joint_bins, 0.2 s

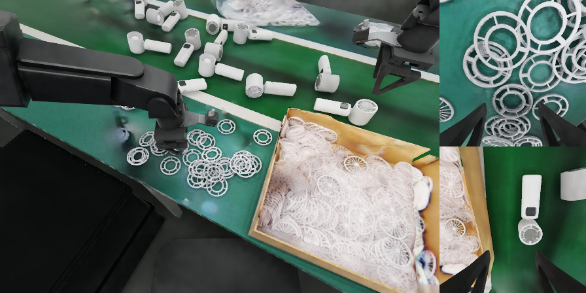R joints -96 55 111 -83 -83 39 71, 564 -336 159, 0 -1 -100, 92 -39 0, 54. L joints 80 -35 -112 100 68 -16 -63, 485 132 32, -1 -1 -100, -100 -4 1, 61. Torso joints 100. Base. Camera 217 26 467, 50 0 -86, 0 -100 0

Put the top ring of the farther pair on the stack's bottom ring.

128 128 128 128 128 128 128 140 128 127 128 128 128 128 128 162 128 128 128 128
